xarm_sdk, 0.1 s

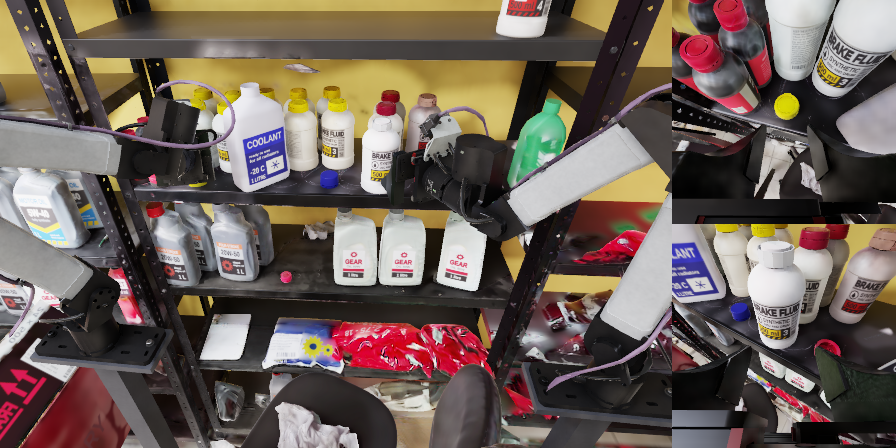R 333 -99 65, 84 55 -4, 55 -84 1, 87. L 325 347 50, 88 29 -39, 31 -95 -1, 56. Camera -381 -48 460, 80 10 -59, 12 -99 -1
right.set_servo_cartesian([333.2, -98.7, 64.5, 170.8, -87.5, 42.4])
right.set_gripper_position(850)
left.set_servo_cartesian([325.0, 347.1, 49.7, -178.3, -67.1, 16.2])
left.set_gripper_position(549)

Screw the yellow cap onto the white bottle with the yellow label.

right.set_servo_cartesian([333.5, -88.4, 75.5, 19.1, -88.4, 193.9])
left.set_servo_cartesian([325.0, 347.1, 49.7, -178.1, -67.0, 16.0])
left.set_gripper_position(547)
